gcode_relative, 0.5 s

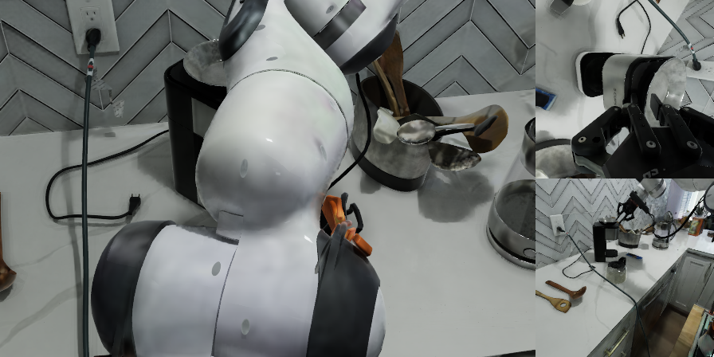R 717 -132 282, 44 46 -77, 55 54 63, 26. Camera -152 -35 879, 73 -10 -68, -12 -99 1

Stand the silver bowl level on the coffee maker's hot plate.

G91 G1 X0.0 Y0.0 Z0.0 A-0.2 B-0.1 C-0.2 S0.0
